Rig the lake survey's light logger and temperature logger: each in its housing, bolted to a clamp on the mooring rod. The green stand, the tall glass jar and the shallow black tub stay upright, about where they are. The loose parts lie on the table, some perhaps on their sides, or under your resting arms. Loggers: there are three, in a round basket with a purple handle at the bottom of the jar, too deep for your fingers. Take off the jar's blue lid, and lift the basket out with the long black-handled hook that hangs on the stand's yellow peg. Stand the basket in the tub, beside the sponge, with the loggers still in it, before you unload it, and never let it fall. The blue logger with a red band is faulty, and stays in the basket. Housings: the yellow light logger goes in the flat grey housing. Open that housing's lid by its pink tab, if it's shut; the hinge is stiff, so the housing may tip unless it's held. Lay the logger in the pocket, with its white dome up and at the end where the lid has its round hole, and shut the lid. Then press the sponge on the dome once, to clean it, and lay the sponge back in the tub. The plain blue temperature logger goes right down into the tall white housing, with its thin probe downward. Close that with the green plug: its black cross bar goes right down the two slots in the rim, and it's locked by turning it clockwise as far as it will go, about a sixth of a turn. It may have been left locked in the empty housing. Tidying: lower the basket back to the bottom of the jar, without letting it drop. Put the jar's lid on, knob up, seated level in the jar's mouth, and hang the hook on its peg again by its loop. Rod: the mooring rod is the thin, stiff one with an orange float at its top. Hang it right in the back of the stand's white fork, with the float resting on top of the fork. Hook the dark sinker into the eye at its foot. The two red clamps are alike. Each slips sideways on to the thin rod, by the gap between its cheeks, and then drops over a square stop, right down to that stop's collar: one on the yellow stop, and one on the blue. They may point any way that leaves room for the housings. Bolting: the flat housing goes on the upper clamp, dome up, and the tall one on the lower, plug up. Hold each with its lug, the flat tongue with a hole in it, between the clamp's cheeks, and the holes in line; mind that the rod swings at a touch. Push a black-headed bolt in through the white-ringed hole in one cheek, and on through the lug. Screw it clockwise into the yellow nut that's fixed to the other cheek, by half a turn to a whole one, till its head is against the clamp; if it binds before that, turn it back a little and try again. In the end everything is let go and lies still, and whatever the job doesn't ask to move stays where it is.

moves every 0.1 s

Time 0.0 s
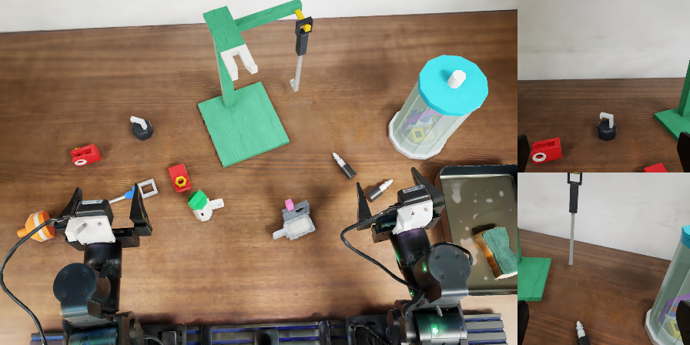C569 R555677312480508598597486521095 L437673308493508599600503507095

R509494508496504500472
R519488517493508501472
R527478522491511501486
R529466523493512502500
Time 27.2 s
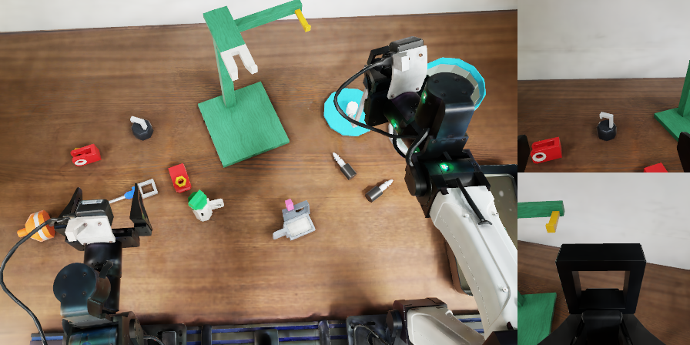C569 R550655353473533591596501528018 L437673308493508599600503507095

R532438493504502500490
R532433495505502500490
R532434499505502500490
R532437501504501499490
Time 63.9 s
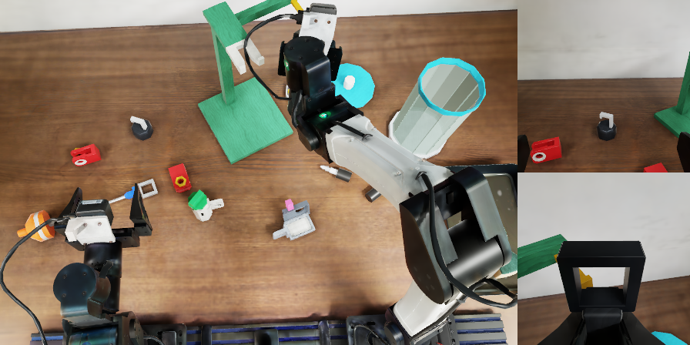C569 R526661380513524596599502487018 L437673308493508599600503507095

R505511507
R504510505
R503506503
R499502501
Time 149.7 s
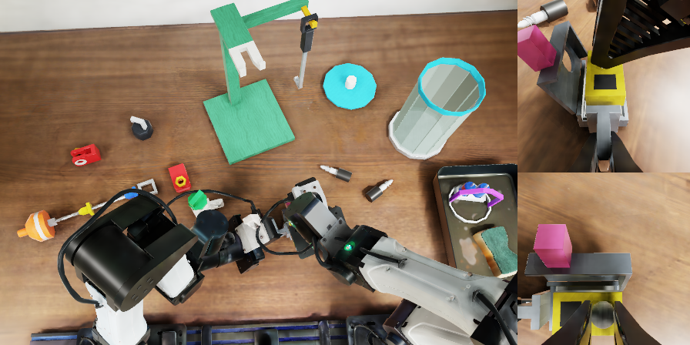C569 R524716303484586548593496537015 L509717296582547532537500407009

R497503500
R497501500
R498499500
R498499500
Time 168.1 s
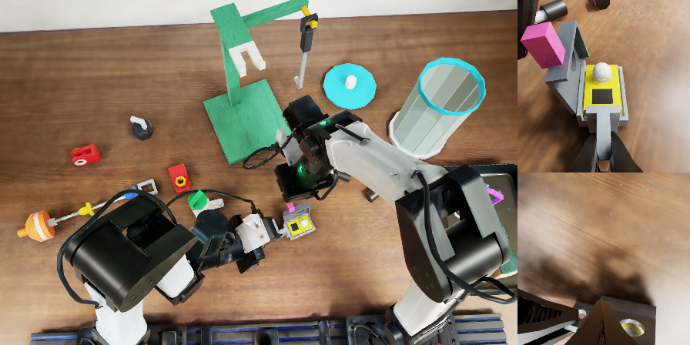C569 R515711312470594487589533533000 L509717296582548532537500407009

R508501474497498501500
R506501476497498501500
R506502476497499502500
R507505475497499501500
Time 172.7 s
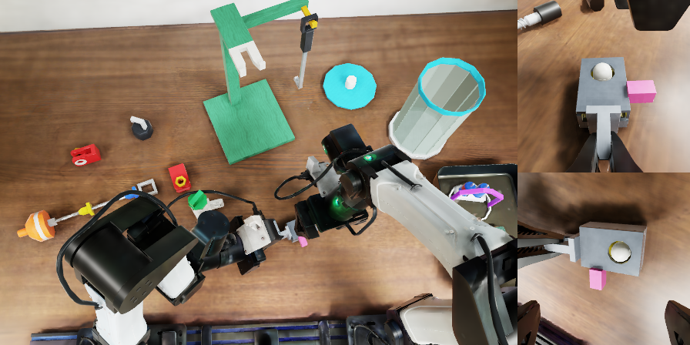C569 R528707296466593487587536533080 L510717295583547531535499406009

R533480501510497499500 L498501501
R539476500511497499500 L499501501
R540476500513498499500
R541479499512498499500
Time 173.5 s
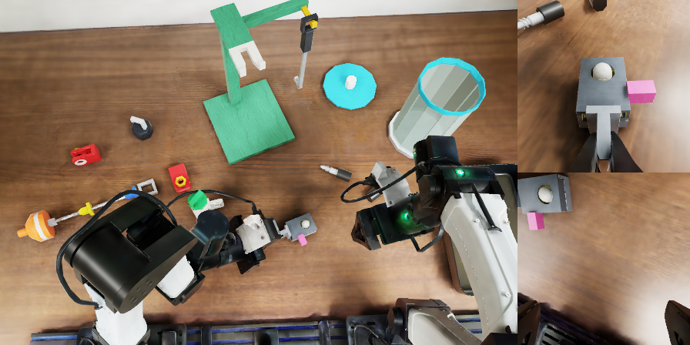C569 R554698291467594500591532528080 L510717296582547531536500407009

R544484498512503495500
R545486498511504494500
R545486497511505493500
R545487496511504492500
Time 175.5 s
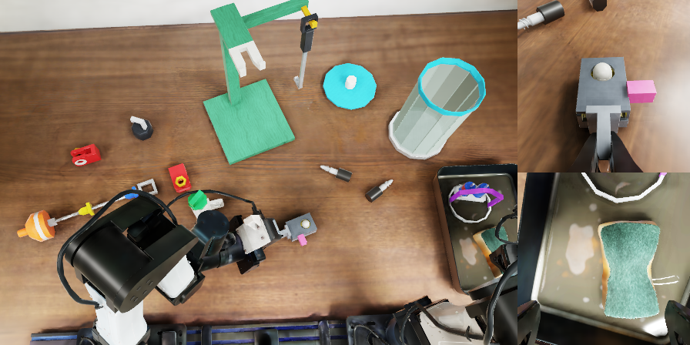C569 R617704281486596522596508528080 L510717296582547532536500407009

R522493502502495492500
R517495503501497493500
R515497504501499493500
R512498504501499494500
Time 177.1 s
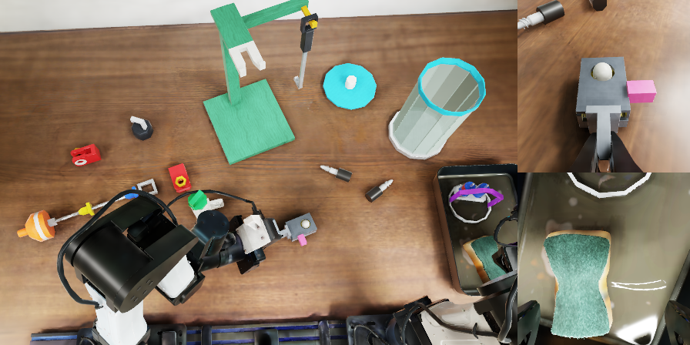C569 R621708282490597522595503531080 L510717296582547532536500407009

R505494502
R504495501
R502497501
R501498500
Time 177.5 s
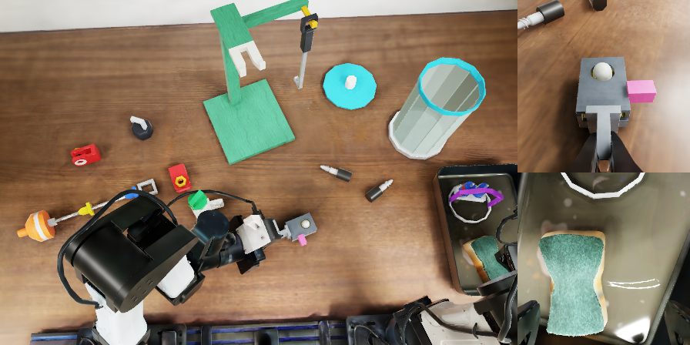C569 R622707283491597522595502531080 L510717296582547532536500407009

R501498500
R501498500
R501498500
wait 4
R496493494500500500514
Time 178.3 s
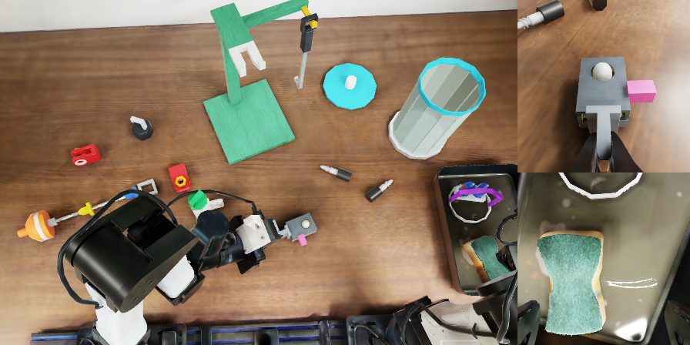C569 R622706283492597523595501531084 L510717296582547531536500407009

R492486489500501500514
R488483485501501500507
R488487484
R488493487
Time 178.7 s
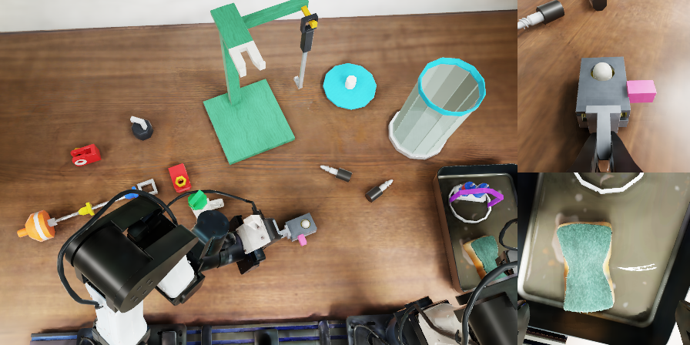C569 R620700279495597524596498529094 L510717296582547531536500407009

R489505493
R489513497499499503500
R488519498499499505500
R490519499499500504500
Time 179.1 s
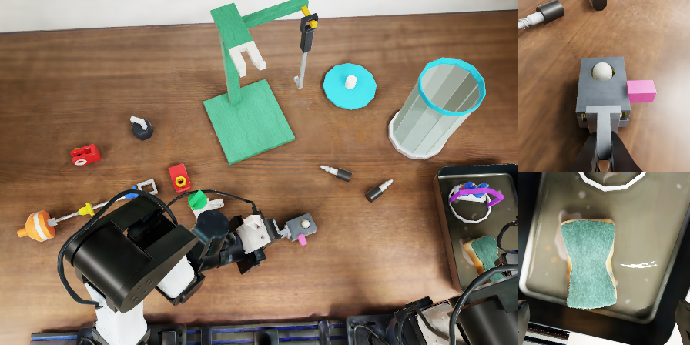C569 R619700279496597524596497529094 L510717296582547531536500407009

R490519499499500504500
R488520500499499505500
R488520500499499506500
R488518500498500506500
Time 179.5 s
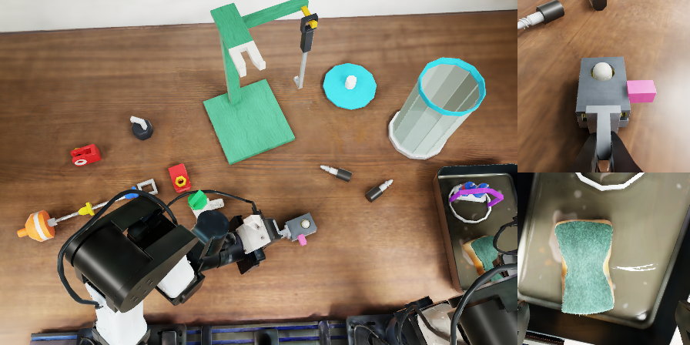C569 R619702279497597525595495530094 L510717296582547531536500407009

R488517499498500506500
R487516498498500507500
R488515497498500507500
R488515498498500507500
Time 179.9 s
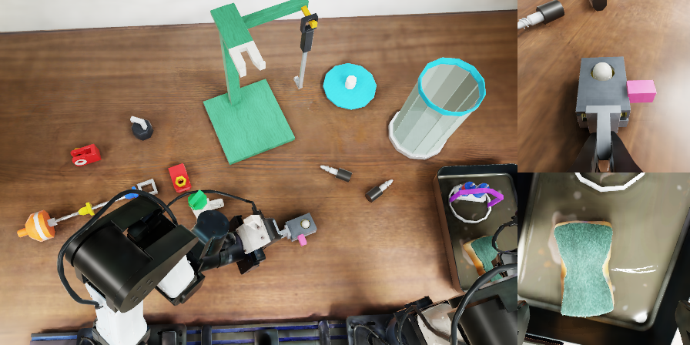C569 R619703279497597524595496530094 L510717296582547531536500407009

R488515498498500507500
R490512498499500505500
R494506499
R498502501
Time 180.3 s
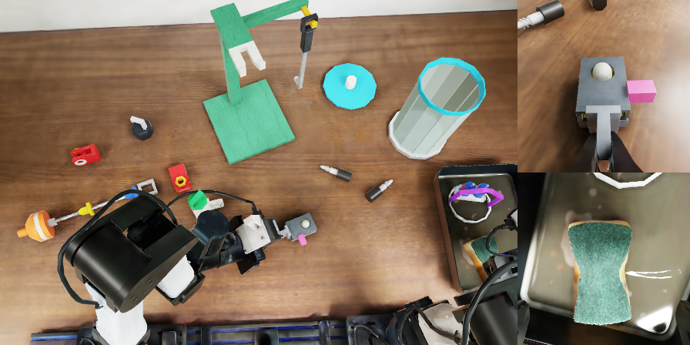C569 R616706279492597523595501530094 L510717296582547531536500407009

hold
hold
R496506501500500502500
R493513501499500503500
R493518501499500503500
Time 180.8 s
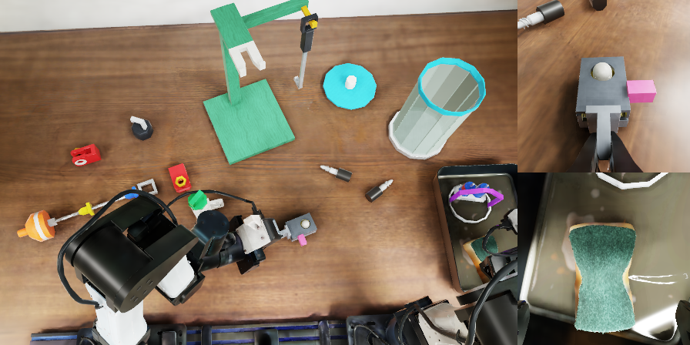C569 R615709279491597523595502530094 L510717296582547531536500407009

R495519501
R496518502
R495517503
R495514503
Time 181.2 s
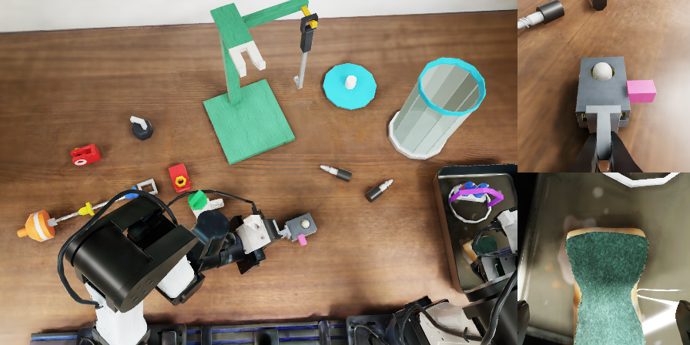C569 R614715280490597522595502530094 L510717296582547531536500407009

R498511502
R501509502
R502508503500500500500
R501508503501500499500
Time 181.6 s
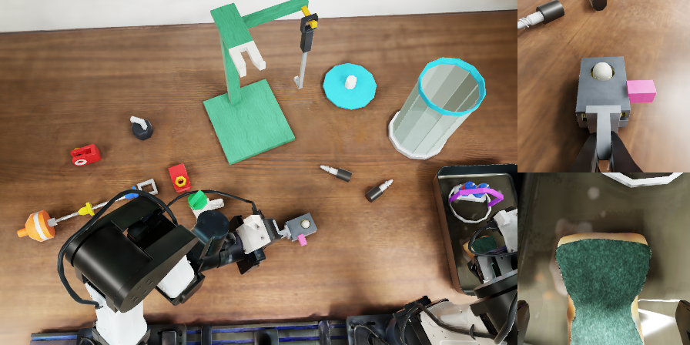C569 R615718281491597523595502530094 L510717296582547531536500407009

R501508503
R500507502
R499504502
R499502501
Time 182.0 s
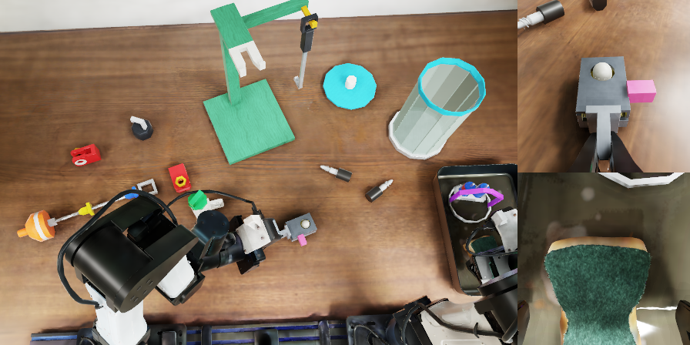C569 R615720282491597523595501530094 L510717296582547531536500407009

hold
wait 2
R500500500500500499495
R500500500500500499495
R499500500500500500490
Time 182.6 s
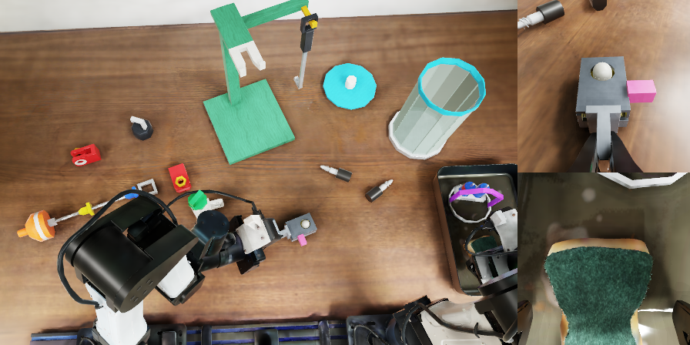C569 R615721282491597523595501530088 L510717296582547531536500407009

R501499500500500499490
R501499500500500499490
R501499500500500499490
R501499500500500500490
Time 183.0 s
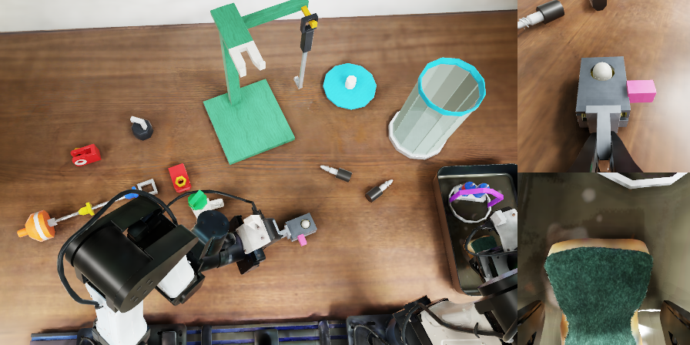C569 R615721282491597523595501530072 L510717296582547531536500407009

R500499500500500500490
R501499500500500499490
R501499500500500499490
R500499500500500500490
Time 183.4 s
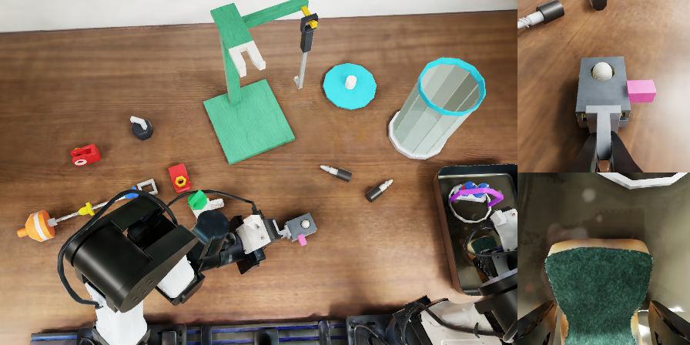C569 R615721282491597523595501530057 L510717296582547531536500407009

R501499500500500500490
R501499500500500499490
R501499500500500499490
R501499500500500500490
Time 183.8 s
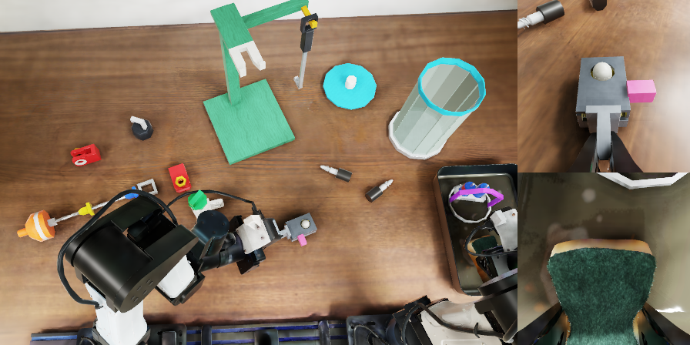C569 R615721282491597523595501530044 L510717296582547531536500407009

R500499500500500500490
R501499500500500499490
R501499500500500500495
R500499500500500500495
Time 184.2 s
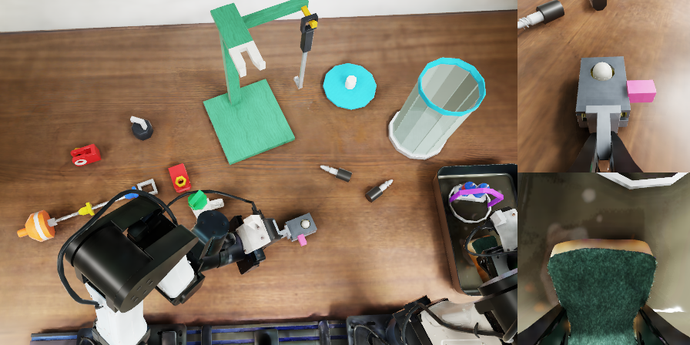C569 R615721282491597523595501530042 L510717296582547531536500407009

R501499500500500500495
R501499500500500499505
hold
hold
hold
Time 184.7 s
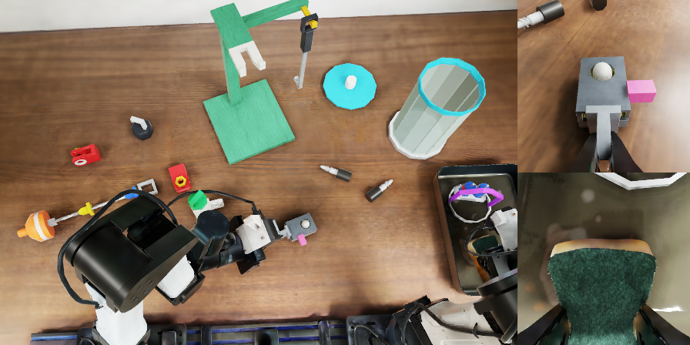C569 R615721282492597523595501530042 L510717296582547531536500407009

hold
R505493502501500498500
R511487504502500495500
R515476506503500493500
R517467507503500493500
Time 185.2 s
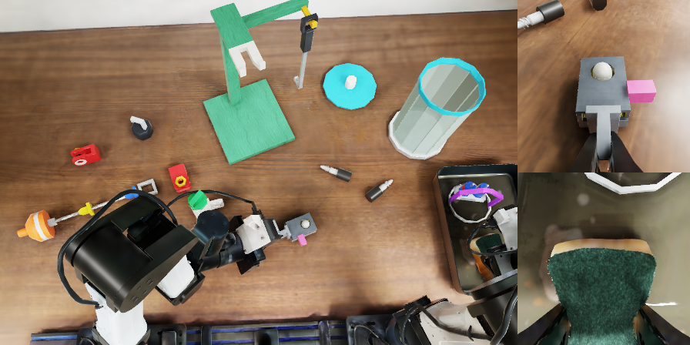C569 R616717282495597525595498530042 L510717296582547531536500407009

R515460506503500494500
R512458505502500495500
R509458504502500496500
R509458504502500496500
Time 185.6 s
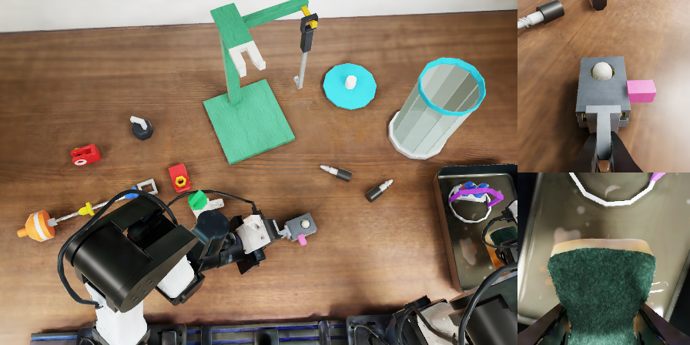C569 R617704283497597525595496530042 L510717296582547531536500407009

R494468505500502498500
R479478506498503500500
R467485505496505503500
R473491503497506503500
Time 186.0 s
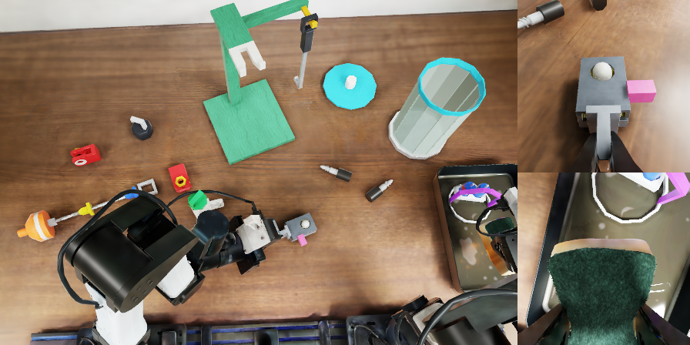C569 R610696285497597524595496530042 L510717296582547531536500407009

R471495502496506504500
R466495503495505504500
R460494504494504504500
R473495502496505502500
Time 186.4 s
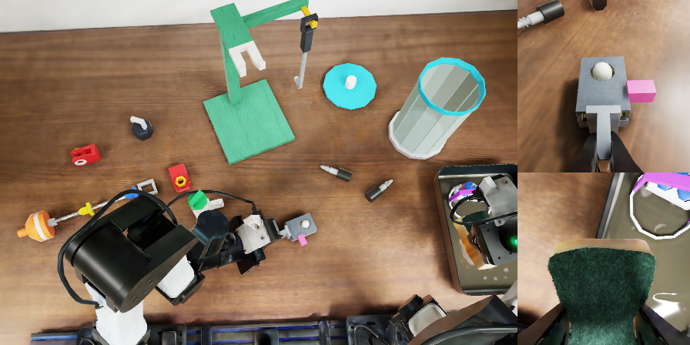C569 R598693287494598521595499530042 L510717296582547531536500407009

R473498502496505502500
R468499502495503502500
R460498503494501502500
R474499501496502501500
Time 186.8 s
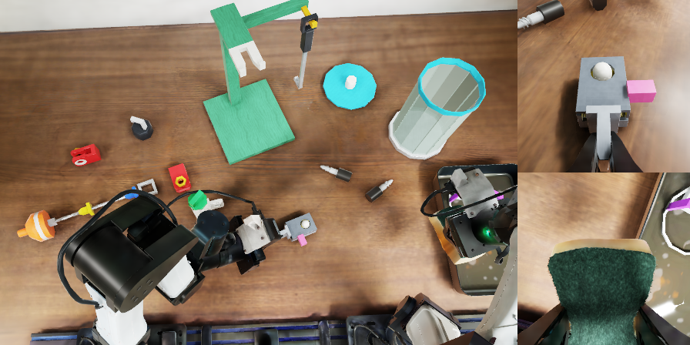C569 R587691289493598517594501533042 L510717296582547531536500407009

R475500502496502500500
R469501503496500500500
R461500505497497500500
R461501505497498500500
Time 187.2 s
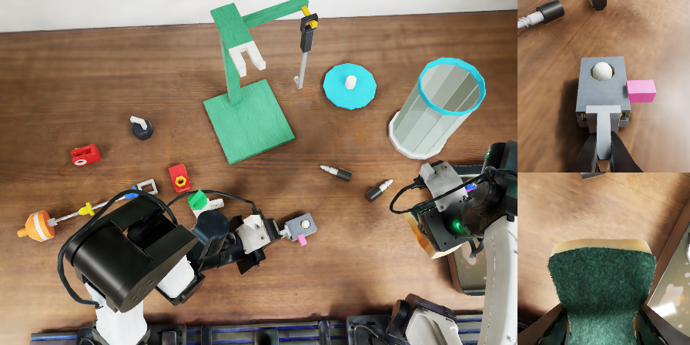C569 R575690292493598516592501540042 L510717296582547531536500407009

R461503505497498499500
R462504506498499499500
R463506507499501499500
R464507508500502499500
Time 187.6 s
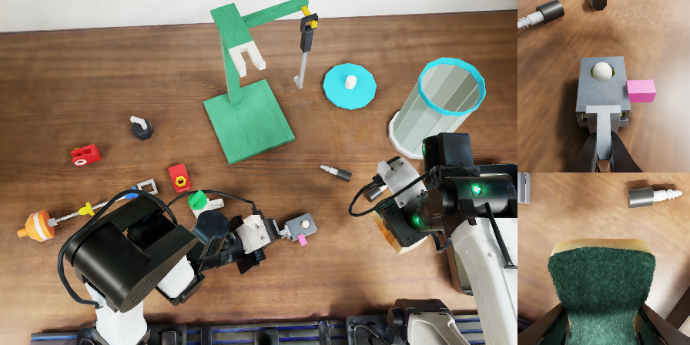C569 R560690295491598515587500549042 L510717296582547531536500407009

R464509508499503499500
R464512508499505499500
R464515509499506499500
R465515509499507499500
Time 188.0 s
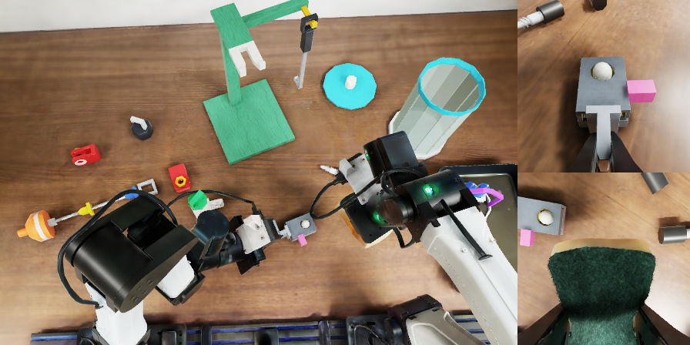C569 R545692298489598518585500552041 L510717296582547531536500407009

R466518508499509500500
R467520509499511500500
R467521508500512500500
R471522507499513500500
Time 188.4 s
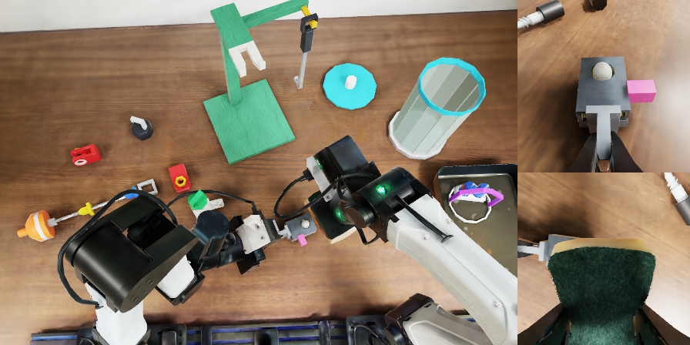C569 R532696301487597520588501548041 L510717296582547531536500407009

R476521507499513500500
R482520506499512499500
R486518505499510499500
R493514504499508498500
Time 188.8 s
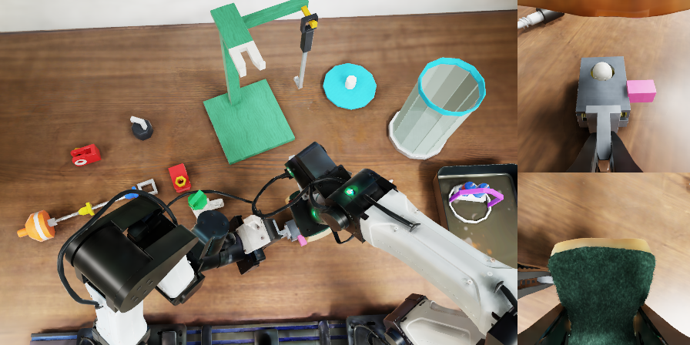C569 R524700303487597522591503540041 L510717296582547531536500407009

R499516503499506498500
R502517502500504497500
R504518501499502497500
R504518500499501496500
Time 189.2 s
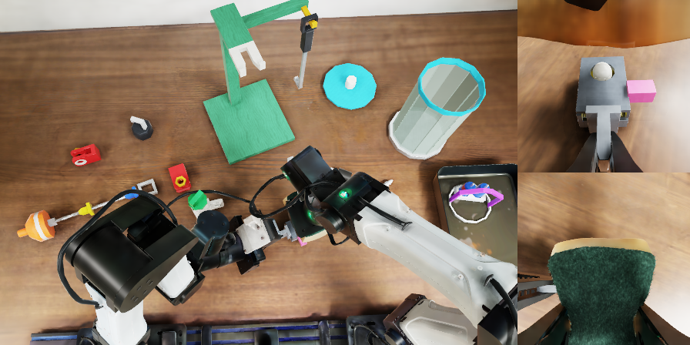C569 R523703303487596523593504537041 L510717296582547531536500407009

R504517501499501496500
R504517501499501496500
R504517501499501497500
R504514501499501497500
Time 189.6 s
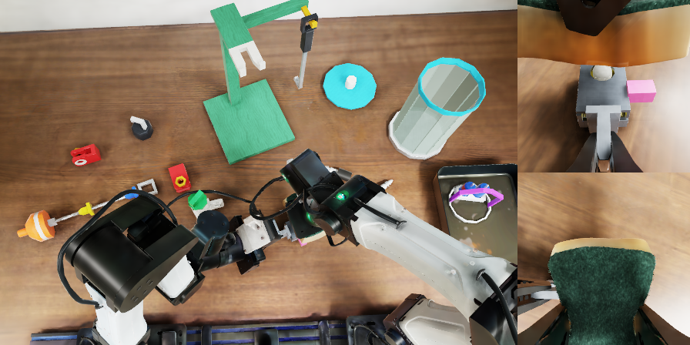C569 R523706303487596523593504537041 L510717296582547531536500407009

R504511500499501497500
R504509501499501497500
R504509501499501497500
R504508501499501497500
R504508501499500497500
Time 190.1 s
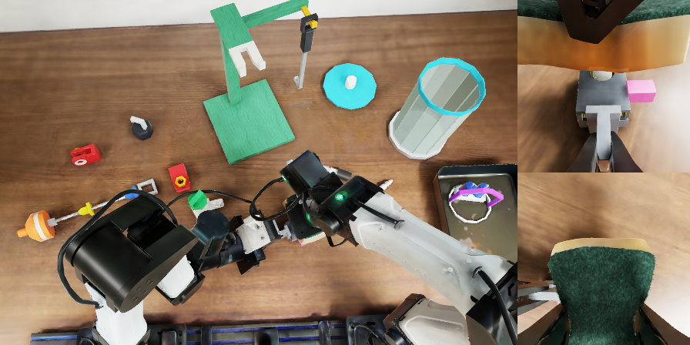C569 R523707303488597522593503537041 L510717296582547531536500407009

R504507501499500497500
R503504501
R502502501
hold
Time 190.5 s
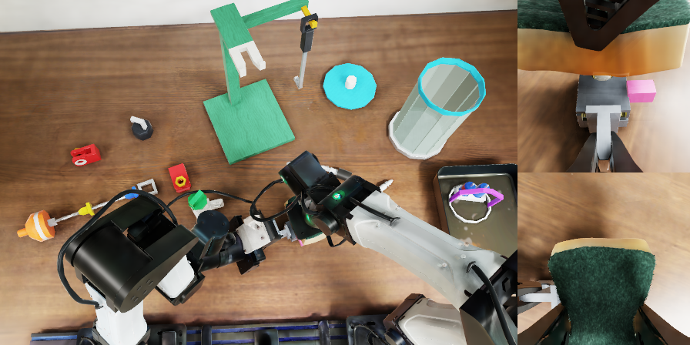C569 R524708303490597522593502537041 L510717296582547531536500407009

hold
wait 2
R501504499
R502509498499500499500
R503512498
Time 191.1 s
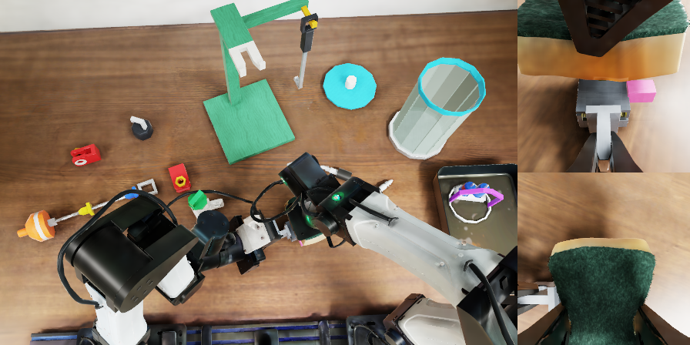C569 R524710303490597522593501537041 L510717296582547531536500407009

R502512499
R501507499
R501505500
R500505501
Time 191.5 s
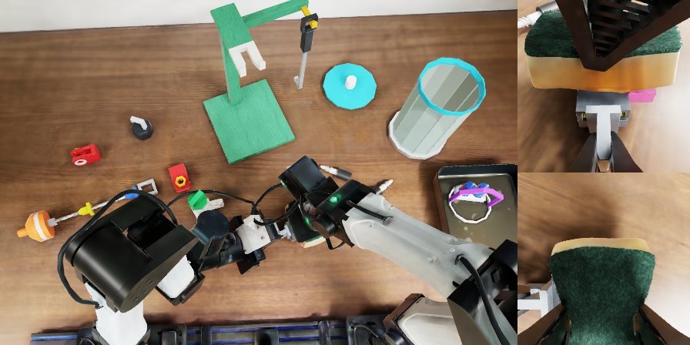C569 R524713303491597521593501537041 L510717296582547531536500407009

R500506501
R501507500
R501507500
R501508500
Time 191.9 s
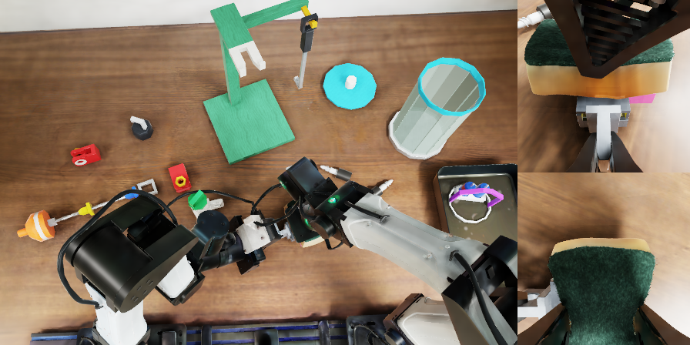C569 R524714303490597522593501537041 L510717296582547532536500407009

R501507500
R501506499499500500500
R502506498
R502506498
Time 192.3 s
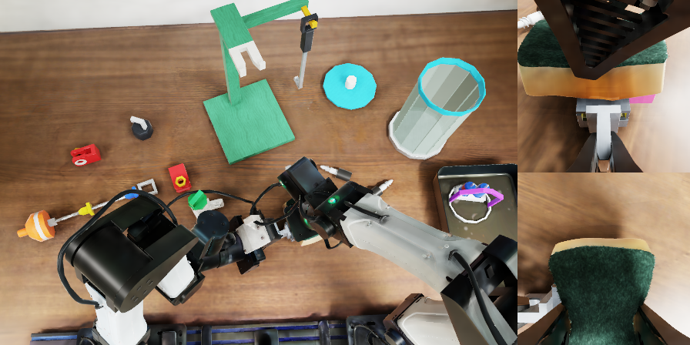C569 R523715304489597523593502537041 L510717296582547532536500407009

R502506497
R502506497
R503506497
R503506497
R502506497
R503506497
R503506497
R503506496
R503506496
R503506496
R503506496
R499499500500500501500
R496492504501500502500
R496487505502500503500
R494482506503500503500
R494477506503500503500
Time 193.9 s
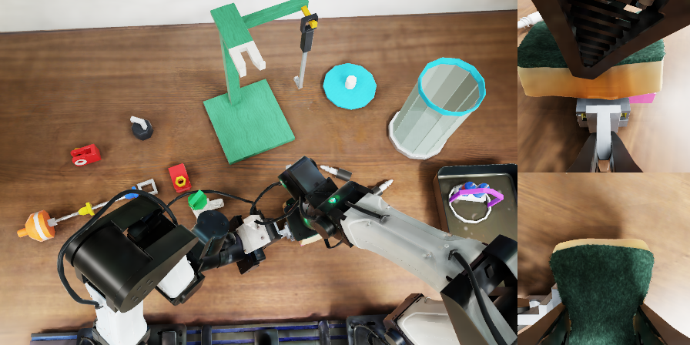C569 R524714304489597523593502536041 L510717296582548532536500407009

R494472507503500503500
R492465509505500505500
R490460512506500506500
R491464510506500505500
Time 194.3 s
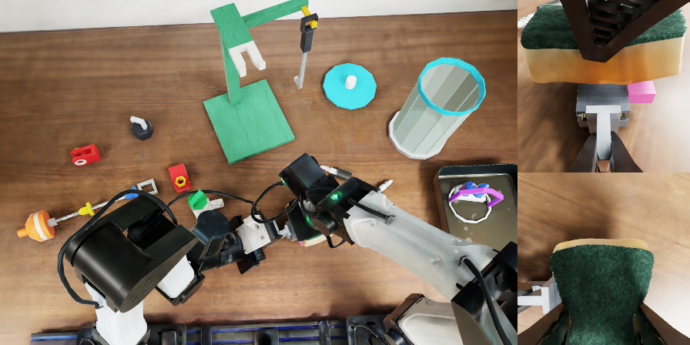C569 R524710303491597521593501536041 L510717296582548532536500407009

R493471508504500504500
R496477504502500503500
R496479503502500502500
R495478505503500503500
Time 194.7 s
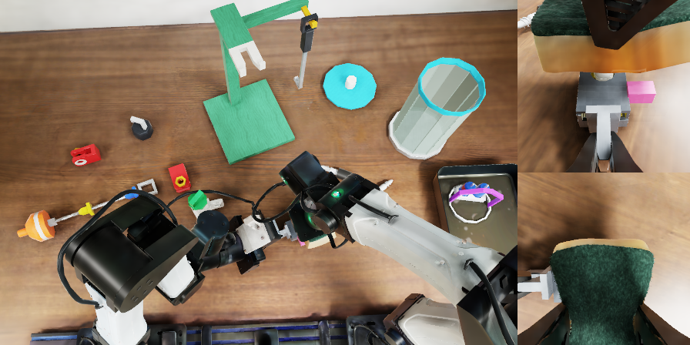C569 R526709301494598517593500536041 L510717296582548532536500407009

R493479507504500504500
R491479509505500505500
R491479510505500505500
R491479510505500505500
R491479510505500505500
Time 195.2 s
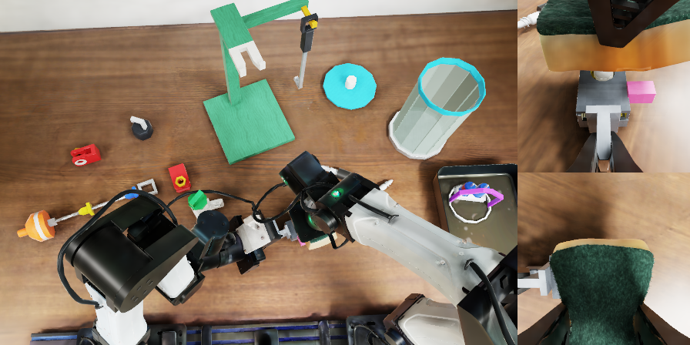C569 R526709301494598517593499536041 L510717296582548532536500407009

R491479510505500505500
R492483508505500505500
R495490504503500503500
R498496501
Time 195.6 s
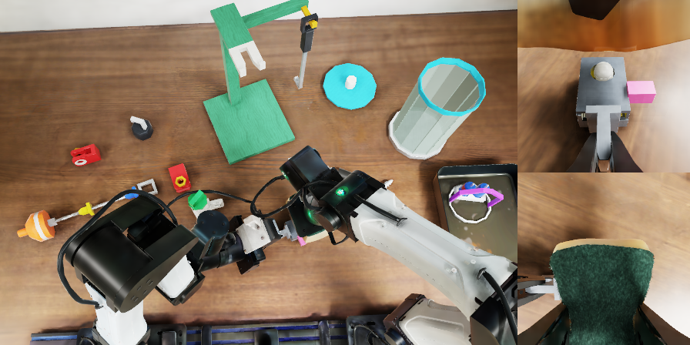C569 R524704303490597522593501536041 L510717296582548532536500407009

R499499500
R499499500
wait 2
R514500496499497499500
R529499493498494497500
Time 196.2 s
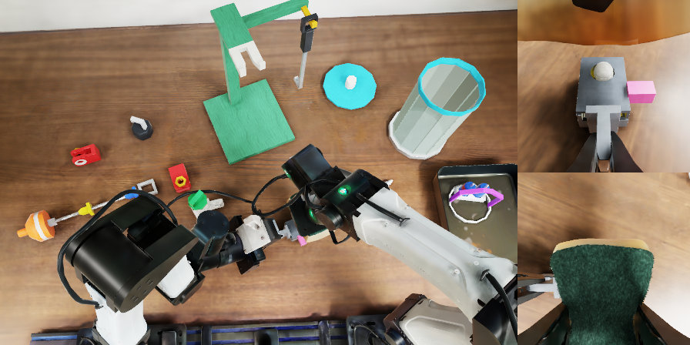C569 R526703303490597521593502536041 L510717296582548532536500407009

R540499490497492496500
R544504485496490495500
R544508482495489495500
R543507482495490496500
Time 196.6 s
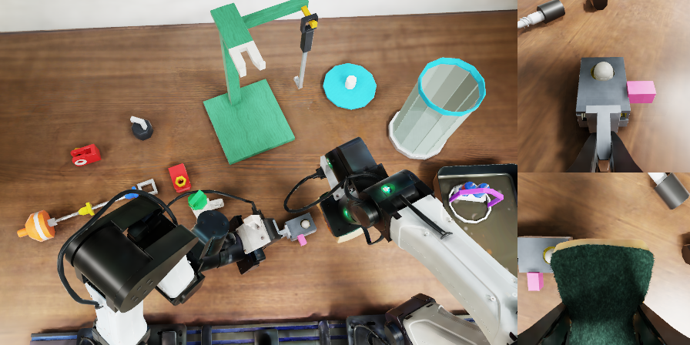C569 R541700301492598520592500539041 L510717296582548532536500407009

R542505482495491496500
R541505482494492497500
R526507485495492498500
R525507485495494499500
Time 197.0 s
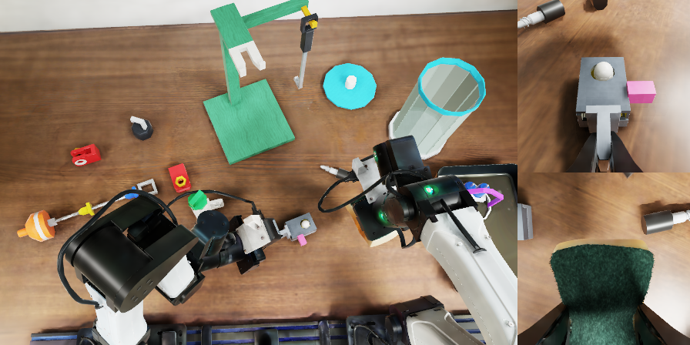C569 R553698299494598518591498541041 L510717296582548532536500407009

R530506483495496500500
R538504482495499500500
R524506485496496500500
R523506486496497501500
